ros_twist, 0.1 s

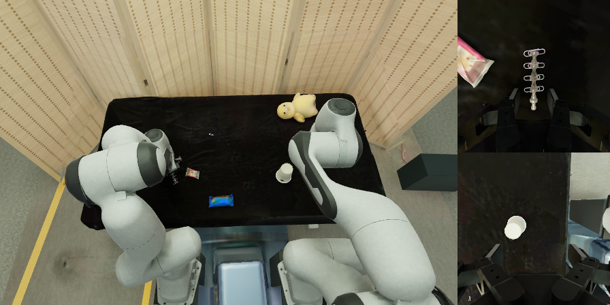R 334 -247 312, 0 -1 -100, -100 -2 0, 85. L 417 328 21, 0 0 -100, -43 90 0, 38. Camera -91 36 1181, 47 1 -88, 1 -100 -1

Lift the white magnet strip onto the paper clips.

right_twist: {linear: {x: 0.000, y: 0.000, z: 0.000}, angular: {x: 0.00, y: 0.00, z: 0.00}}
right_gripper: {position: 0.085}
left_twist: {linear: {x: -0.002, y: 0.001, z: 0.005}, angular: {x: 0.00, y: 0.00, z: 0.00}}
left_gripper: {position: 0.040}
